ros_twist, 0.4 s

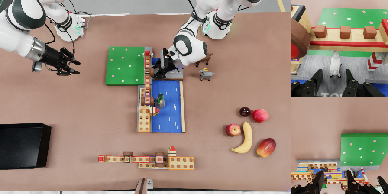R 431 -318 284, -4 54 -84, -100 -2 3, 47. L 340 66 56, 0 -72 -70, -100 -1 1, 49. Camera 855 34 1047, -33 -1 -94, 0 100 -2

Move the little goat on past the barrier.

right_twist: {linear: {x: -0.035, y: 0.096, z: -0.056}, angular: {x: 0.12, y: -0.01, z: -0.01}}
right_gripper: {position: 0.047}
left_twist: {linear: {x: 0.000, y: 0.030, z: 0.029}, angular: {x: -0.01, y: 0.00, z: 0.01}}
left_gripper: {position: 0.049}
